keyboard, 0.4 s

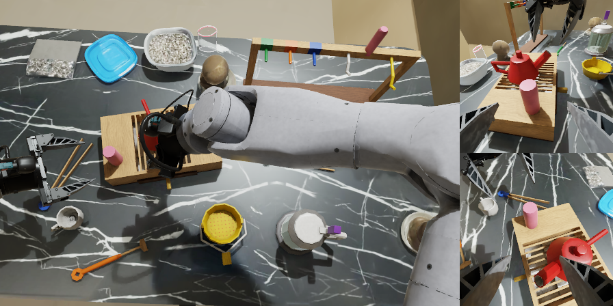R -131 679 224, -60 80 10, 16 0 99, 57. L -280 713 200, 81 45 36, 36 9 -93, 82. Camera 854, 4 95 30, 100 -4 0

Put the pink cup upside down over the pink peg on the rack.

R> a43 f16 w5 q7 l1 x1 L> a30 f21 s30 k2 e4 j3
